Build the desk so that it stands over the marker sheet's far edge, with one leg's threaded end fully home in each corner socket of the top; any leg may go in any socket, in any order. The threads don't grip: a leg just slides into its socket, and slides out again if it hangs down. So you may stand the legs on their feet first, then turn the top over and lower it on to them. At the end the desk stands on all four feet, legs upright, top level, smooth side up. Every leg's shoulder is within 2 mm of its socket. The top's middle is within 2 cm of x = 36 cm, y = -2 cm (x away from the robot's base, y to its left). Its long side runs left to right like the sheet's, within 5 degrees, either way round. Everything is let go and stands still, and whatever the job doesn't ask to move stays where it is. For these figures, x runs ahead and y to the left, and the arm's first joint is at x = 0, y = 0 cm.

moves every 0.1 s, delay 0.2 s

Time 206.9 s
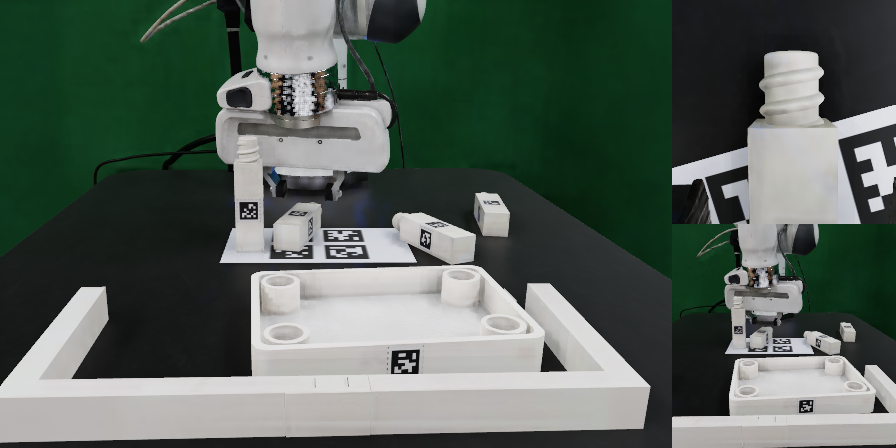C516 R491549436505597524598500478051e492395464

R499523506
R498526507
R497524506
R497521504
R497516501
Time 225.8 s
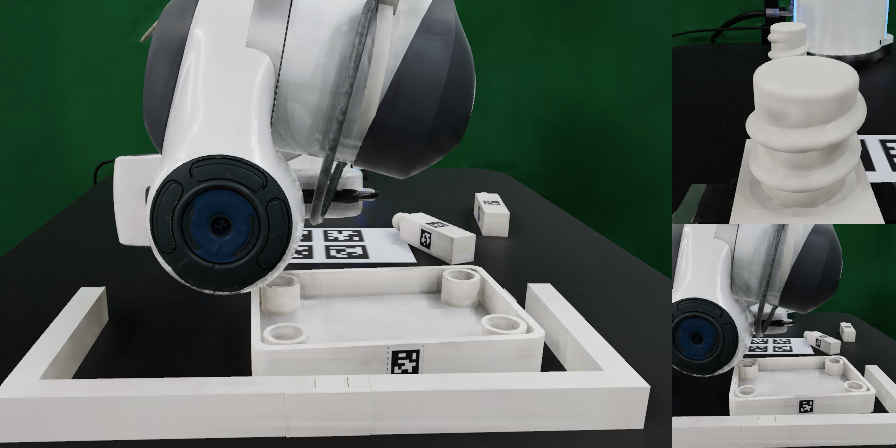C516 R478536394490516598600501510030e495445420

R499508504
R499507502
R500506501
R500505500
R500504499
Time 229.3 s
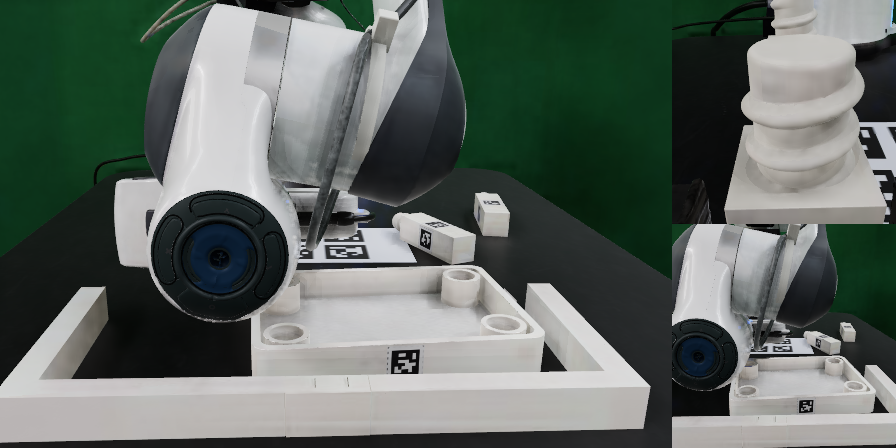C516 R478540394490516598600501510051e494447420

R501497501
R500497501
R500498502
R500499503
R500499503
R500500503
R500500503
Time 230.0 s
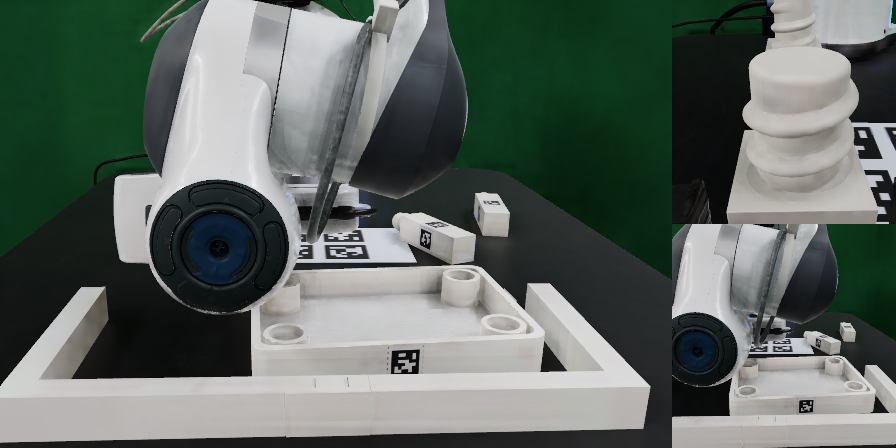C516 R478539394491517598600500510051e494446420

R500499503
hold
hold
hold
hold
hold
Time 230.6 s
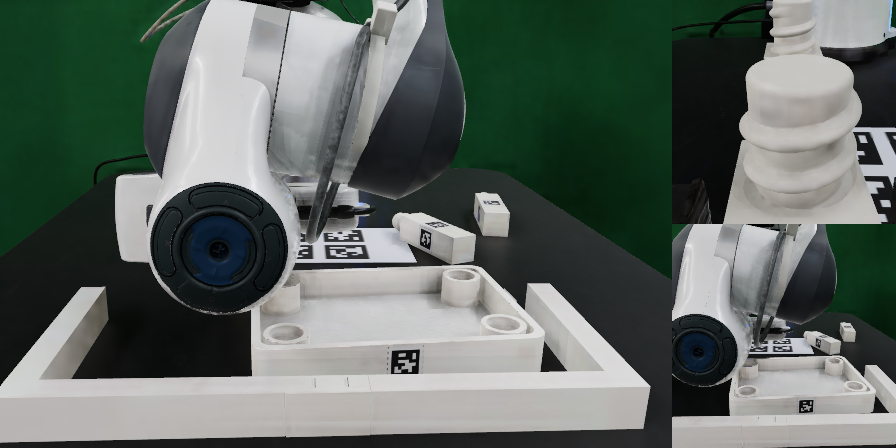C516 R478539395491516598600500509051e494446420

hold
R500502499
R500502499
R500502499
R501498488
R502495477
R506489467496499499500
R510483459493499499500
R515489467486498497500
R520495477481497495500
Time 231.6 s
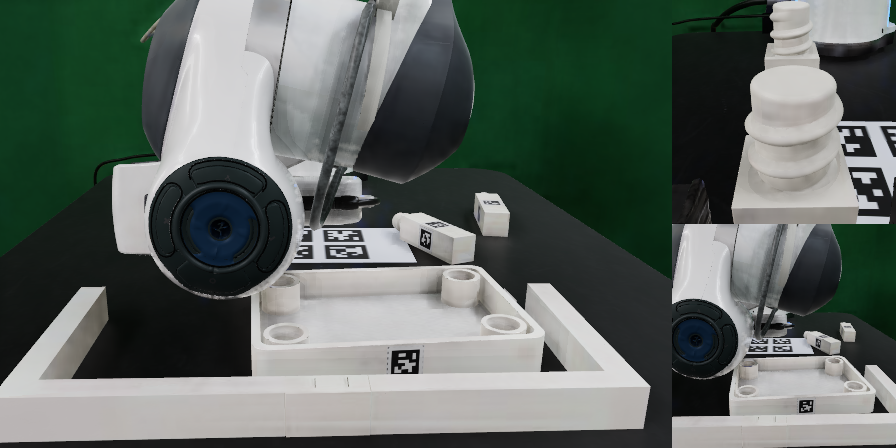C516 R479536389490521597599500510051e495444421

R524501487477496494500
R527502496476496492500
R527499503476496491500
R526497507476496491500
R525491511475496490500
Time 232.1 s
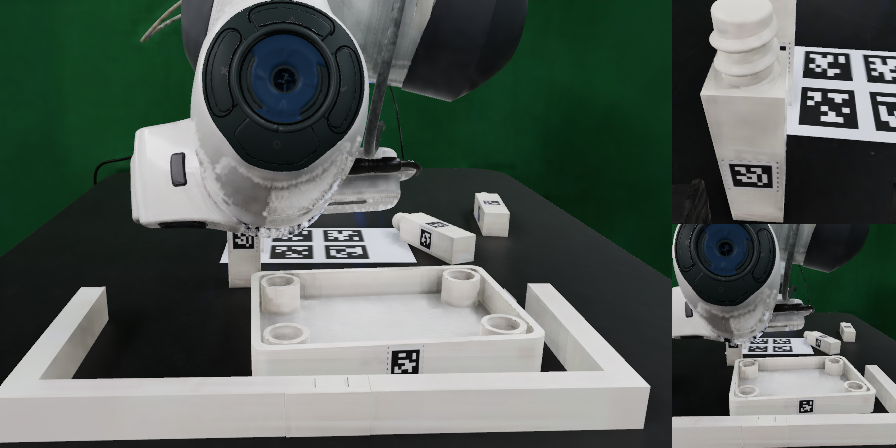C516 R487538381487551585598496518051e496433426

R524487514475496489500
R524479522475496489500
R523472527475496488500
R525462537475496489500
R526455545474495490500
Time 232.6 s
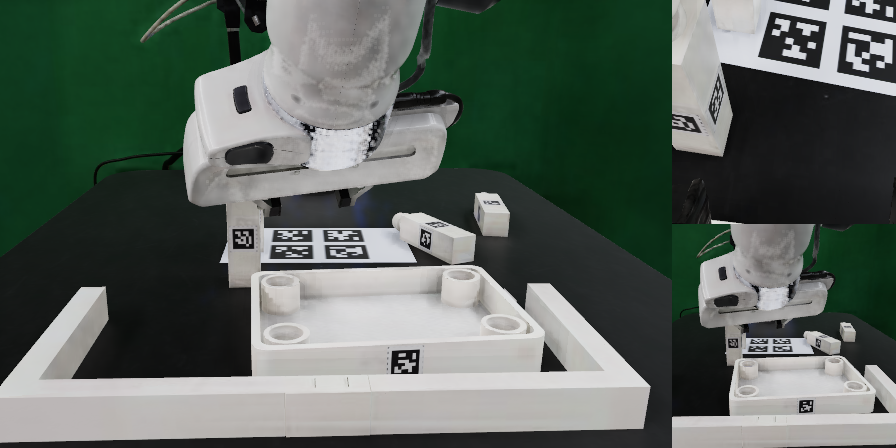C516 R495535383489575565596491526051e497415439

R530451552474496492500
R533450556473496493500
R535456555472497495500
R537463551471499496500
R537475545471500498500
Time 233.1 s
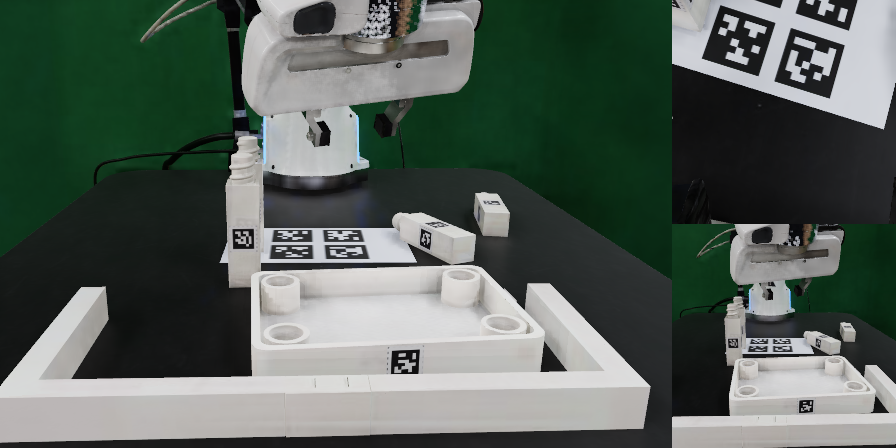C516 R506521399493593537592493537051e495395466

R537484539471500499500
R536494531471500500500
R535501525471499500500
R532509519474499500500
R529514514477499499500
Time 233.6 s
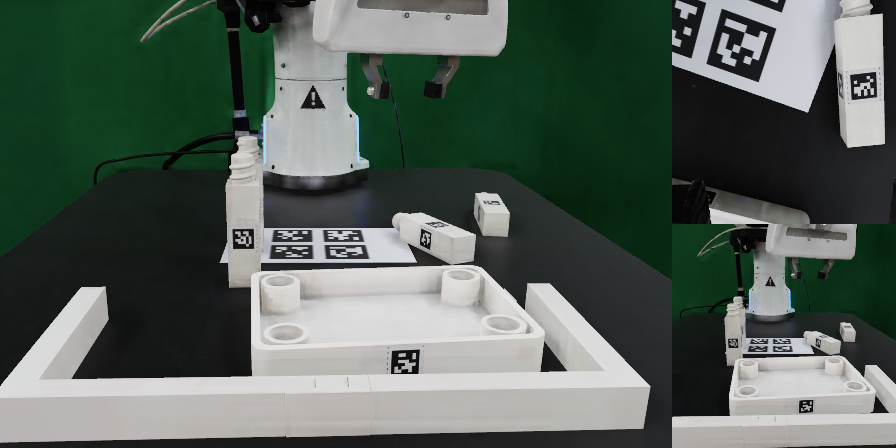C516 R520517414494600500591506540051e493388492

R521516508483500499500
R514517502487500499500
R508517496492501498500
R506518492496501497500
R504519491499501496500
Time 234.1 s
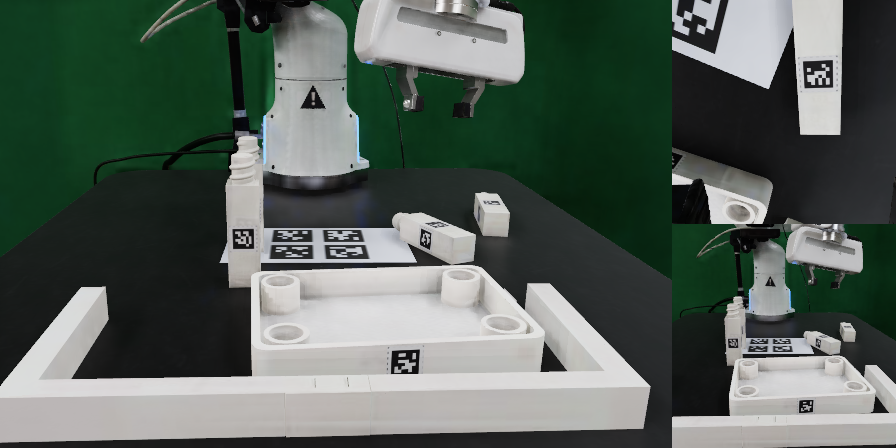C516 R527523423494596474589517542051e497388494

R504519489501501496500
R496524492507500493500
R489530496512499491500
R489529498512499490500
R490527498511499490500
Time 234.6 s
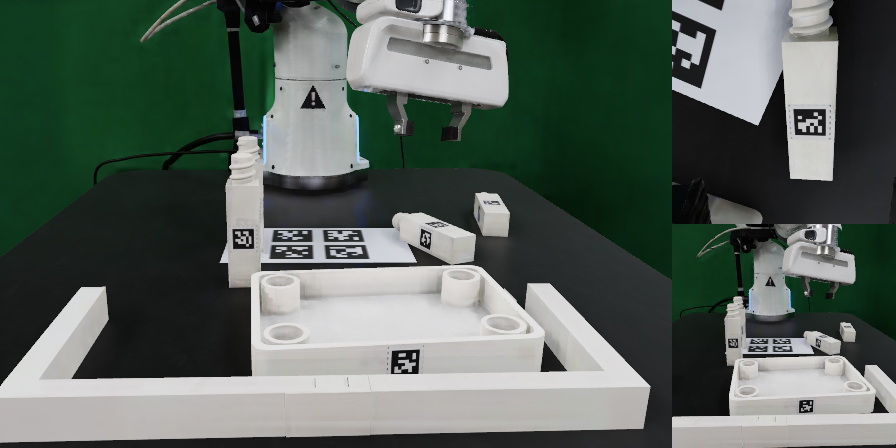C516 R524532429498598479588511546051e496389482

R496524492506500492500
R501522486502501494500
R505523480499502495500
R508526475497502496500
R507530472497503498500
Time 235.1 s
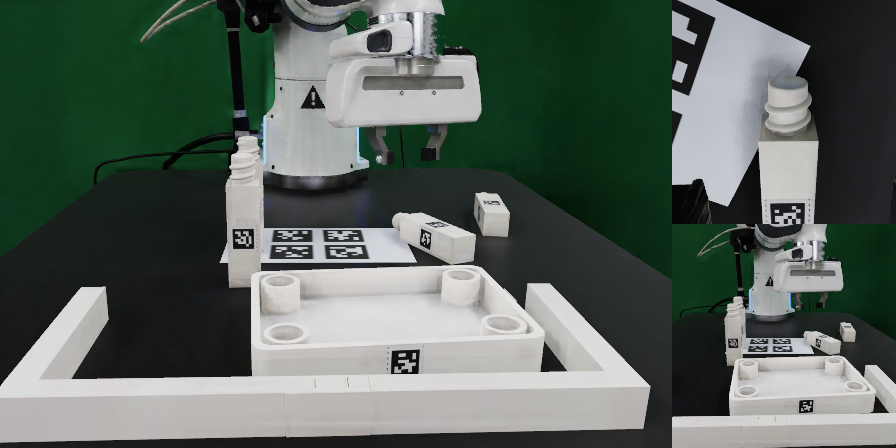C516 R522539436507599487587500549051e488394467

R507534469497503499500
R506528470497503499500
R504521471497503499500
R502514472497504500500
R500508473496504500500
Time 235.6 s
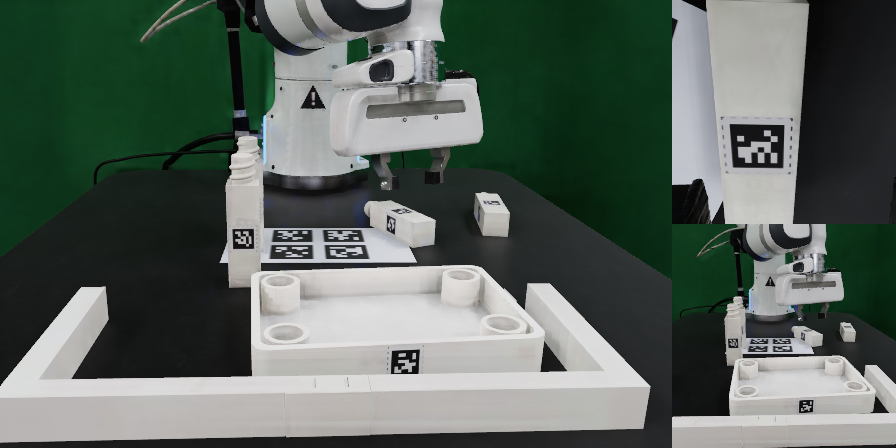C516 R523547435509599488587498550051e484399457

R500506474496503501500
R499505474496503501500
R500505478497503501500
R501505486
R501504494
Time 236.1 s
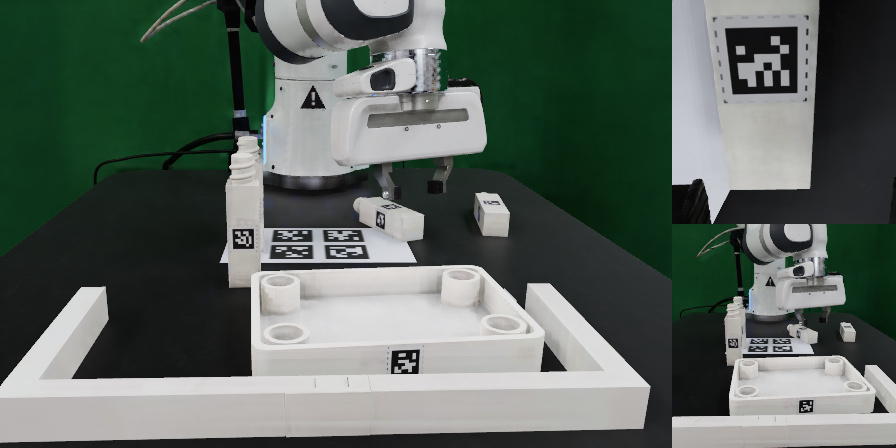C516 R523547430508599485588500548051e483401454

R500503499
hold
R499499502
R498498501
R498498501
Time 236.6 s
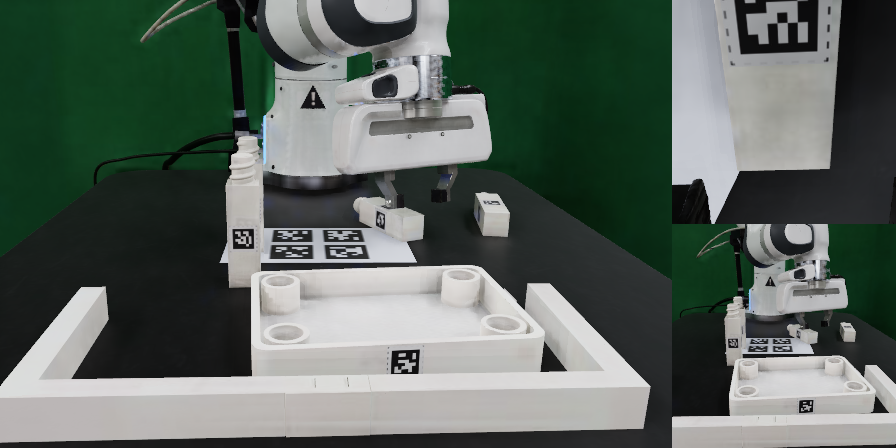C516 R524549428508599485588500547051e482403451

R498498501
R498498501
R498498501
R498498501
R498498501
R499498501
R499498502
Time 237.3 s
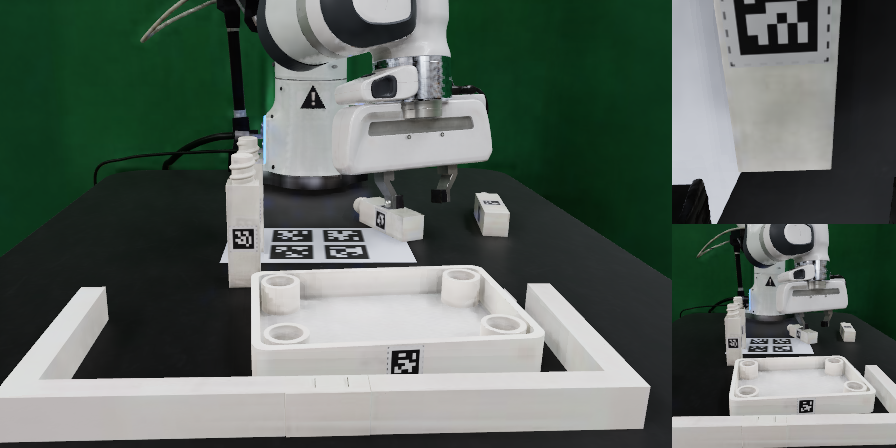C516 R524549428508599485589500546051e482402452

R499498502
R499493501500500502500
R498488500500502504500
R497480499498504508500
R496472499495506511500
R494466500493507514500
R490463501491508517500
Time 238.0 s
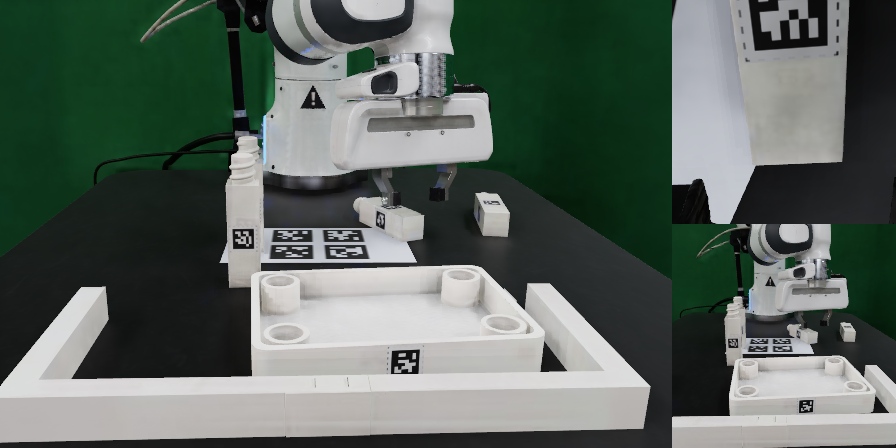C516 R523546427501599486591505541051e486398459

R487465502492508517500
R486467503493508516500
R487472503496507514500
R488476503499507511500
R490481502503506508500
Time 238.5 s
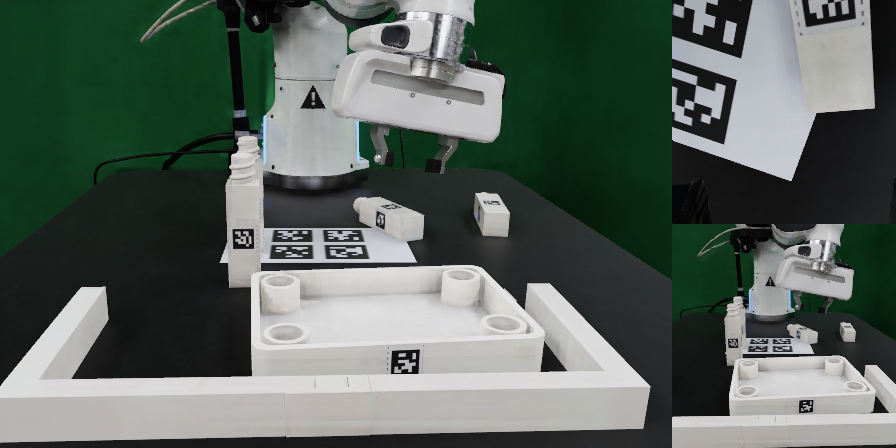C516 R519535426481597483593524529051e495391477

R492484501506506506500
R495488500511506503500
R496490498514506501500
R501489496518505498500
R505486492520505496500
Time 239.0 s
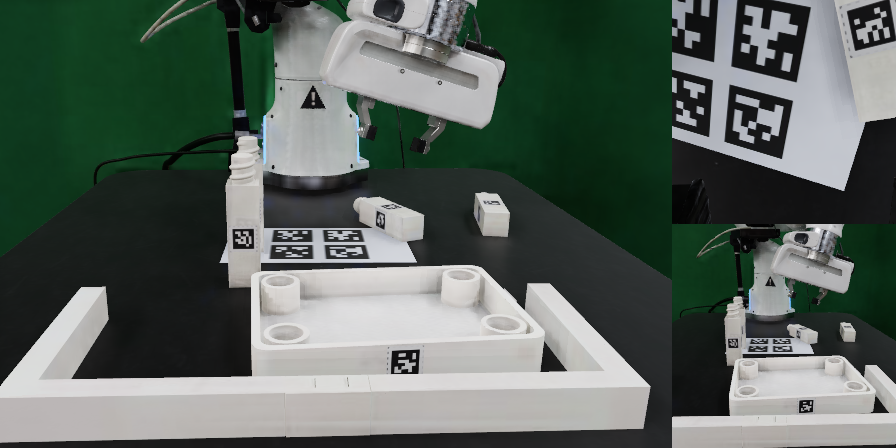C516 R514531428474597498594525522051e498388488

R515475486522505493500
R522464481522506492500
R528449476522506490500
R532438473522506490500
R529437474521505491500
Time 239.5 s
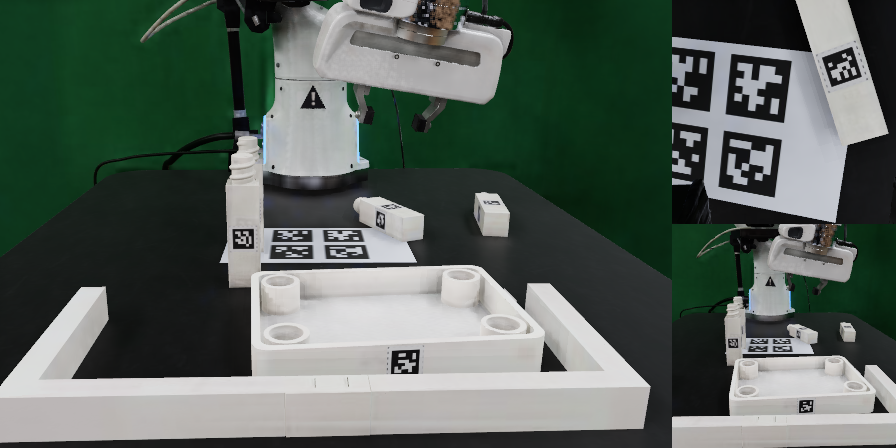C516 R518520425485595528598510517051e497388490

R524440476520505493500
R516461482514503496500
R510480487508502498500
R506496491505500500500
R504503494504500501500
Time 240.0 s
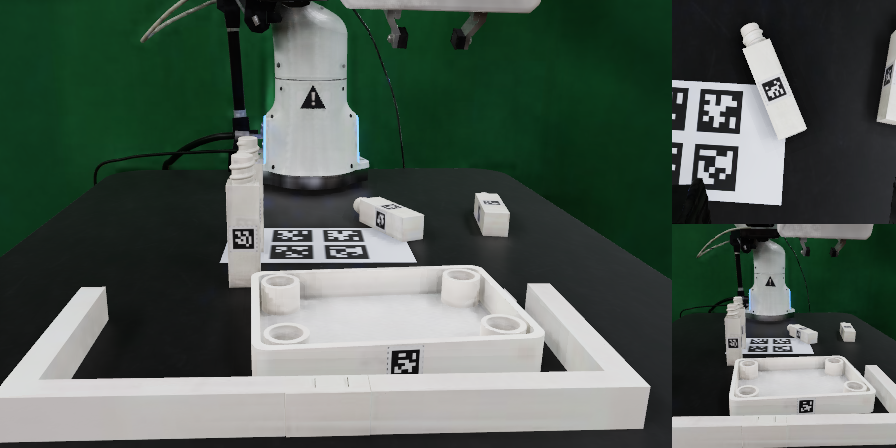C516 R524502420494589545599500512051e496388491

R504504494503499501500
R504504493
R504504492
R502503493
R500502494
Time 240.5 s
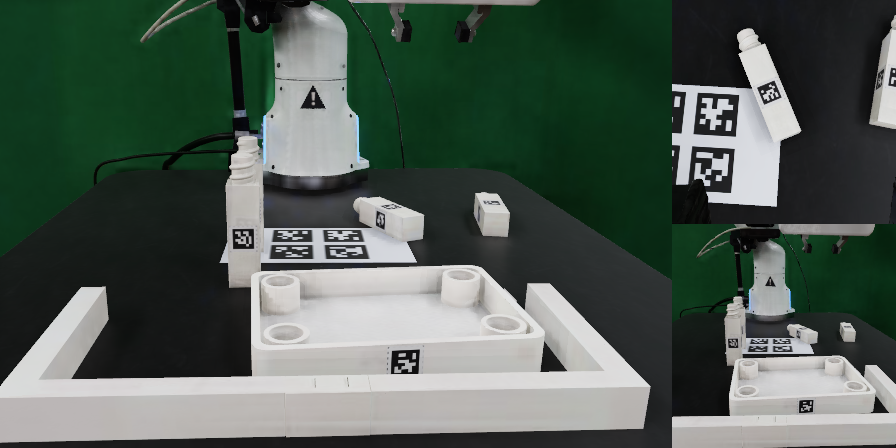C516 R525503420494588547599499513051e496388489

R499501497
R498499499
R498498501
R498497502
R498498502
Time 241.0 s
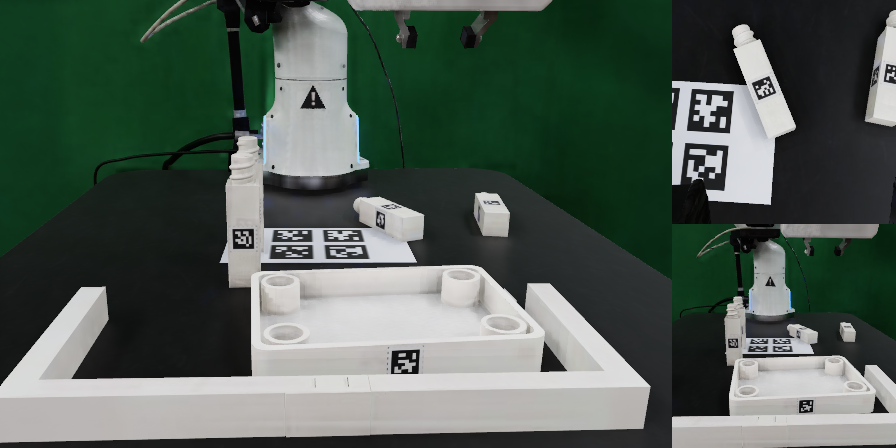C516 R525503418494587548599499513051e497388486

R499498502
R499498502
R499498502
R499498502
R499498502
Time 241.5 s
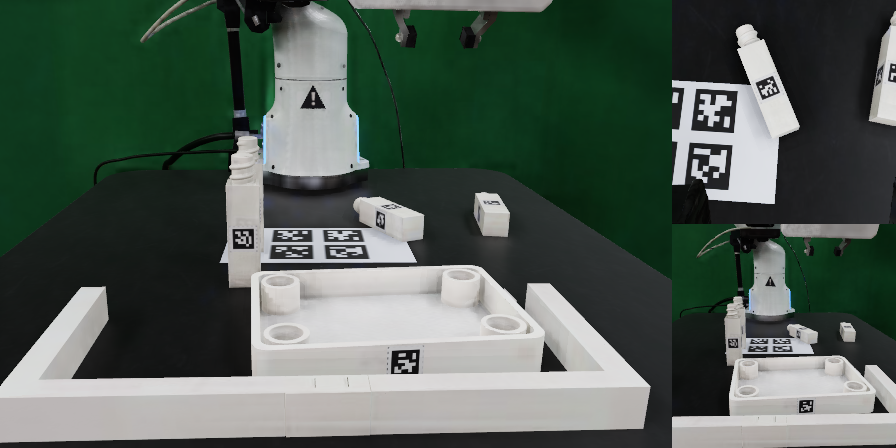C516 R525503418493588548599500513051e497388486

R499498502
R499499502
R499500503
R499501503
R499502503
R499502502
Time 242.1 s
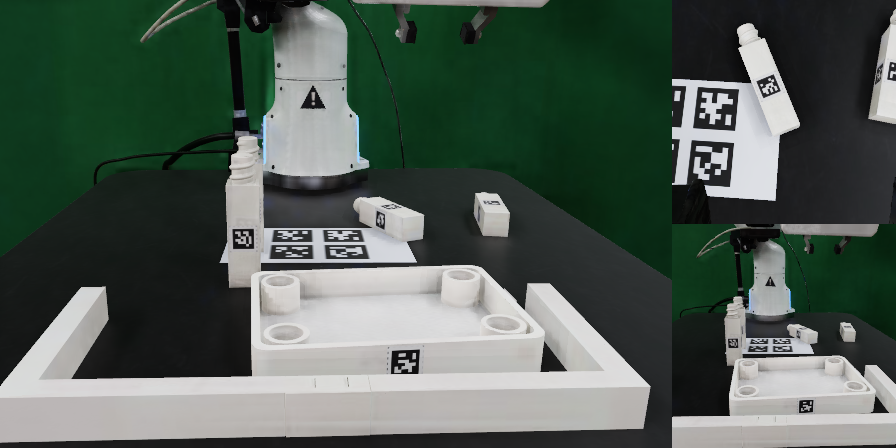C516 R525502418493588547599501513051e496388487

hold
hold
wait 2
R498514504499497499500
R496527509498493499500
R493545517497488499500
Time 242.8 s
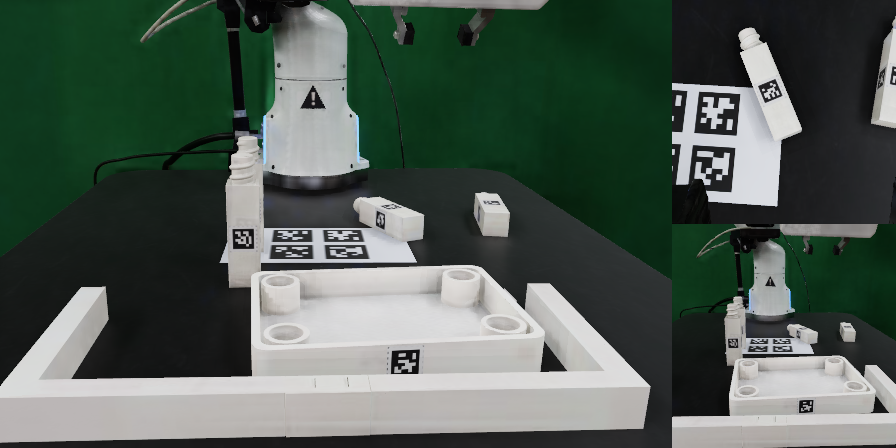C516 R525504419493588547599501514051e497388487

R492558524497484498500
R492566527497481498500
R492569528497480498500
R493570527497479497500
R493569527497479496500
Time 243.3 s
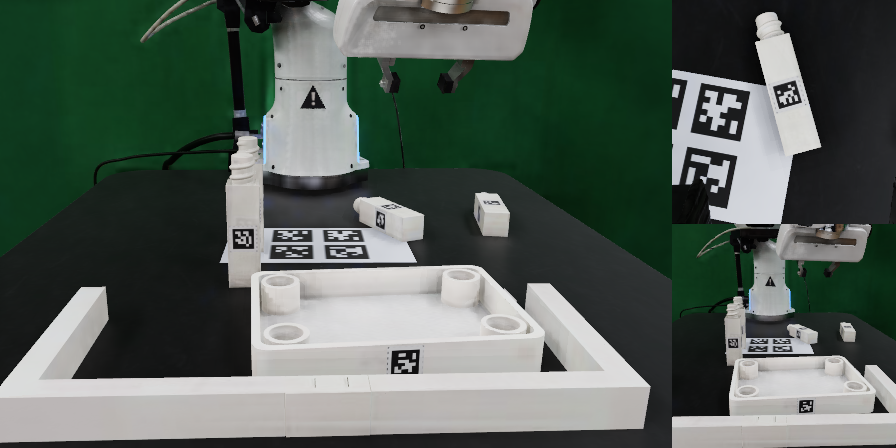C516 R521520427485591540596503529051e497389484

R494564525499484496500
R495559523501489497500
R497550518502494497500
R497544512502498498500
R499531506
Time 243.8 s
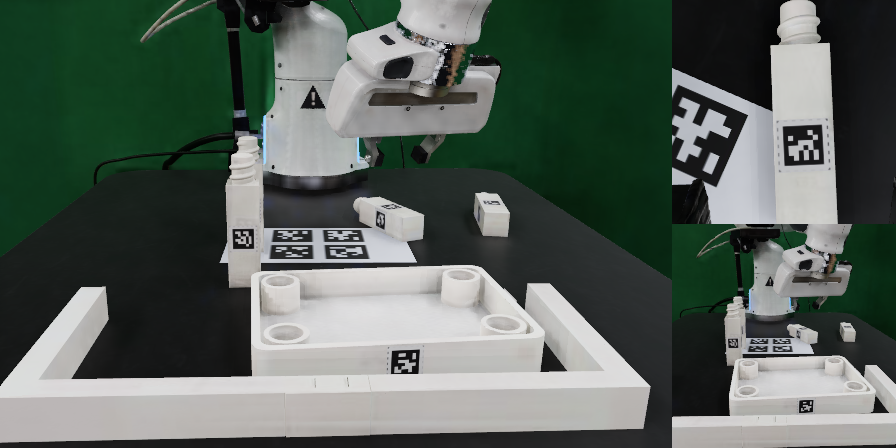C516 R517542437480593532588502548051e499392472

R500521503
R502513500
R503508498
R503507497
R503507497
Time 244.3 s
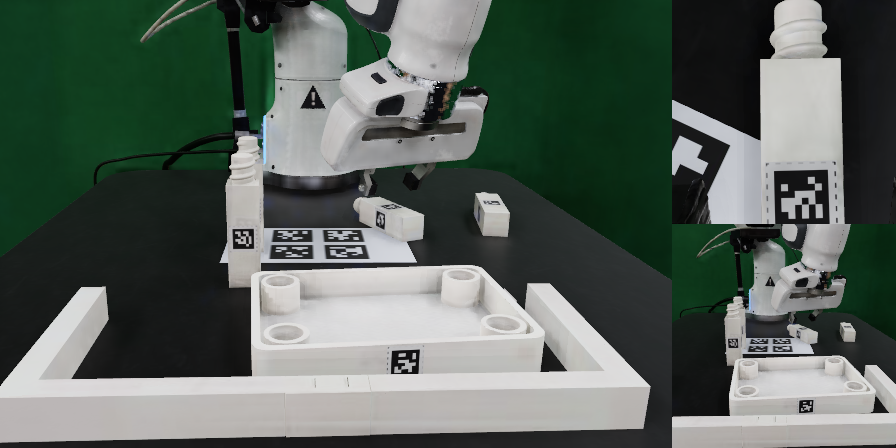C516 R516547439481592533588500548051e499395465

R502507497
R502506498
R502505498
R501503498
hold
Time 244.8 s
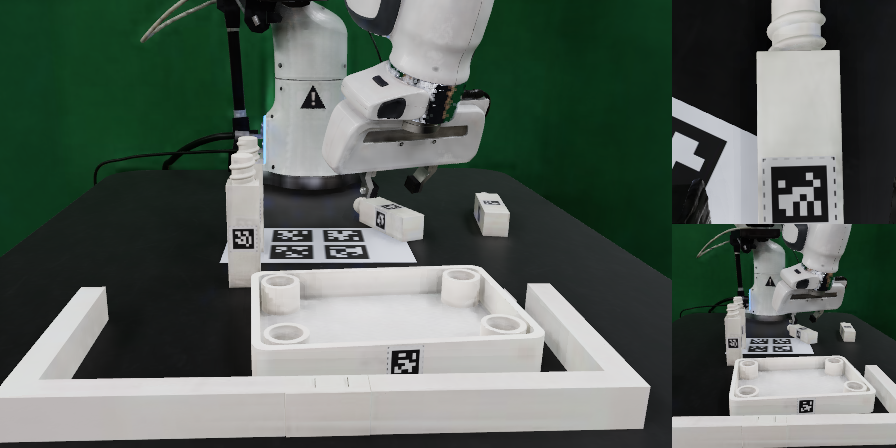C516 R517548438481592534588500548051e499396463

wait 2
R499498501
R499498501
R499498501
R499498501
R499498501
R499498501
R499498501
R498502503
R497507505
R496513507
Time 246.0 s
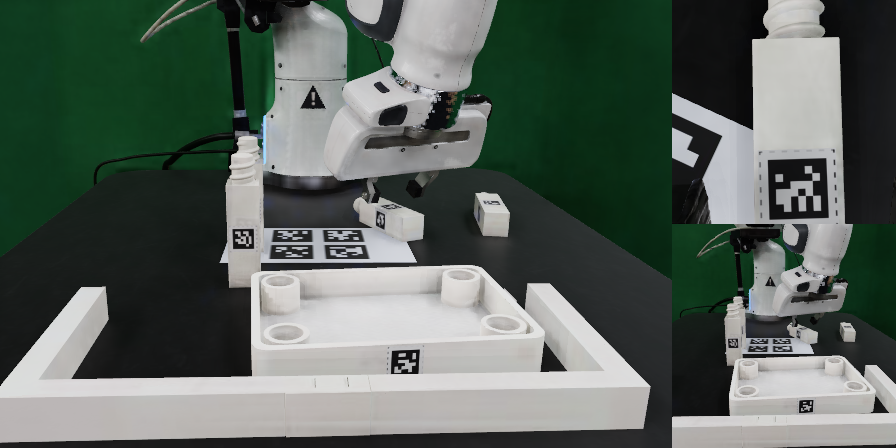C516 R517549438482592534588500548051e500397461

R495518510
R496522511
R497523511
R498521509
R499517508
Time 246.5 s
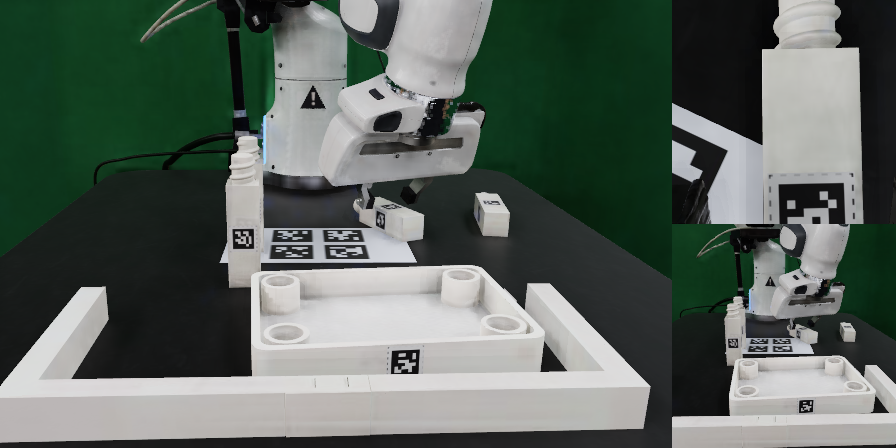C516 R515552440481593533588501548051e500398459

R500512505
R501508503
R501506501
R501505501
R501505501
